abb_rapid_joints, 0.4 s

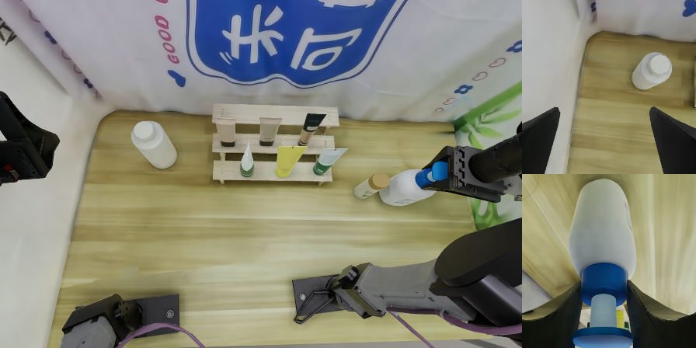R joints -50 97 84 -77 0 61, 210 -427 147, 0 1 -100, -94 34 0, 40. L joints 15 58 76 -52 14 9, 275 271 315, 83 -1 -55, -1 -100 1, 87. Camera 85 -20 663, 31 -9 -95, -11 -99 6
T_ROB_R: MoveAbsJ [-49.6,97.3,83.9,-77.1,-0.1,60.7], vmax, fine, tool0;
T_ROB_R: g_MoveTo 40.2;
T_ROB_L: MoveAbsJ [15.4,58.5,75.5,-51.8,13.7,8.6], vmax, fine, tool0;
T_ROB_L: g_MoveTo 86.9;

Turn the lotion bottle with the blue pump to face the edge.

T_ROB_R: MoveAbsJ [-50.0,96.6,80.8,-73.9,-0.4,63.0], vmax, fine, tool0;
T_ROB_R: g_MoveTo 26.1;
T_ROB_L: g_MoveTo 87.0;
